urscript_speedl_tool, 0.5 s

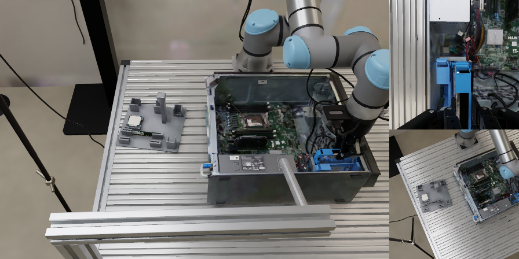R 402 762 552, 1 100 0, -4 0 100, 26. Camera 954, 0 77 64, 100 0 0

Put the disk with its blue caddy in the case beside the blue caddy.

speedl(in_tool([-0.001, 0.001, 0.006, 0.00, 0.00, 0.00]), a=5)
rq_move(142)
